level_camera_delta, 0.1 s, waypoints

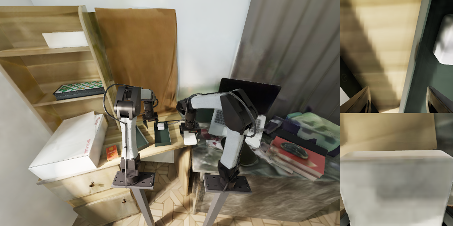R 101 563 547, 1 100 -1, 100 -1 3, 72. L -148 583 679, 0 100 -5, 97 1 26, 55. Camera 652, -2 57 82, 100 3 0

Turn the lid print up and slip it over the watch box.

R494486508504501503494 L450480480505491500499
